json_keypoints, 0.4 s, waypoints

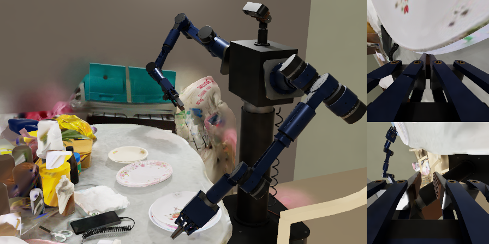R 248 -243 191, -22 87 -43, -30 -48 -82, 23. L 557 563 32, 47 -38 -80, -60 52 -61, 0. Camera 935 1678 851, -32 -88 -34, -94 34 0
{"right": {"points": [273.7, -347.8, 243.6, 254.0, -232.6, 209.1, 241.2, -253.3, 173.9]}, "left": {"points": [501.0, 609.2, 127.4, 551.1, 568.4, 25.8, 563.2, 558.0, 37.9]}}

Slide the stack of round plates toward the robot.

{"right": {"points": [293.5, -337.6, 246.6, 276.3, -223.4, 207.9, 266.2, -244.3, 173.2]}, "left": {"points": [498.1, 606.3, 127.3, 547.5, 564.4, 25.8, 559.4, 553.9, 37.9]}}
